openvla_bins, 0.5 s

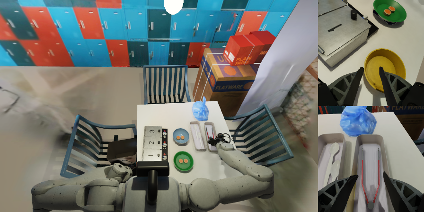R 435 247 1279, 1 -18 98, 100 4 0, 50. L -94 447 1086, 56 28 78, 64 44 -62, 32. Camera 1219, 2 -62 -78

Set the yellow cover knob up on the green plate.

129 128 127 128 128 128 155 131 129 136 128 128 128 96
